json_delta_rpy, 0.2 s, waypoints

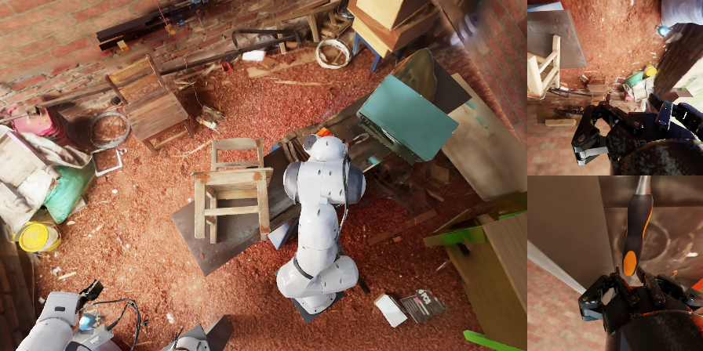R 305 -743 27, -32 -52 -79, 94 -8 -32, 44. L 351 335 438, 48 0 -88, 1 100 1, 88. Camera 106 -148 1389, 25 -16 -95, -54 -84 0

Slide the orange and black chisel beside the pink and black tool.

{"right": {"position": {"x": 0.0, "y": 0.3, "z": -1.2}, "rotation": {"roll": 0.3, "pitch": -0.4, "yaw": 0.4}, "grip": 0.51}}
